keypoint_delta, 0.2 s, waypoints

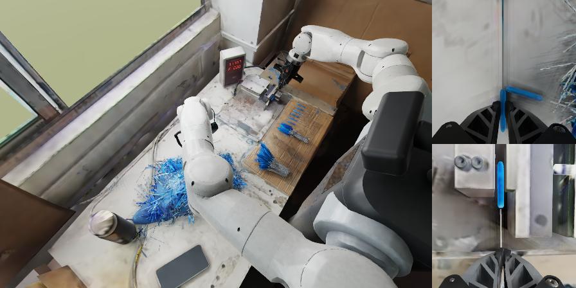R 327 808 793, -17 98 -9, -81 -9 58, 0. L -74 820 456, -1 100 3, 38 3 -92, 4. Camera 833, 0 87 50, 100 0 0

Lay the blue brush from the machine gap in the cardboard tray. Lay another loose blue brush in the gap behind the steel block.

R501498501495500504502500499 L500497500499501504502501496
